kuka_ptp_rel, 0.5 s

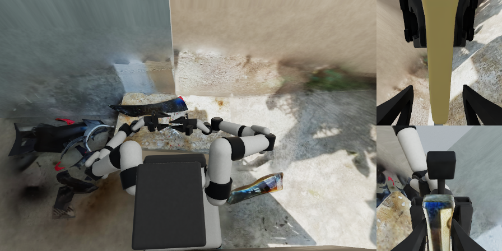R joints -42 53 -73 -104 -9 -49 -1, 321 35 238, -1 100 0, 67 0 74, 24. L joints -5 51 -26 -103 7 -60 -45, 365 50 203, 0 -100 -1, -66 1 -75, 50. Camera -180 -23 1201, 46 -3 -89, -4 -100 1

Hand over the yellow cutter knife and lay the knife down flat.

R: PTP_REL {A1 0.12, A2 0.04, A3 0.17, A4 -0.13, A5 -0.35, A6 0.12, A7 0.15}
R: GRIP(0.0)
L: PTP_REL {A1 0.28, A2 -0.39, A3 0.13, A4 -0.18, A5 -0.59, A6 0.12, A7 0.46}
L: GRIP(7.7)
